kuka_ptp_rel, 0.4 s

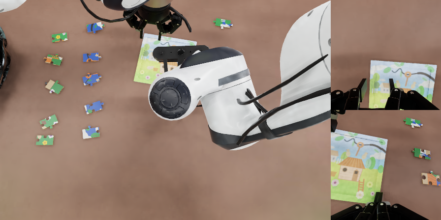R joints 49 29 8 -123 -60 144 107, 361 -87 19, 45 -15 -88, -1 -99 16, 0. L joints -43 44 -7 -86 11 127 -49, 485 17 61, 3 7 -100, -10 -99 -7, 43. Camera -4 -24 866, 33 0 -94, 3 -100 1

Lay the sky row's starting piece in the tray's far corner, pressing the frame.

L: PTP_REL {A1 -1.26, A2 -5.54, A3 1.18, A4 -9.51, A5 -2.36, A6 3.33, A7 -14.45}
L: GRIP(43.0)
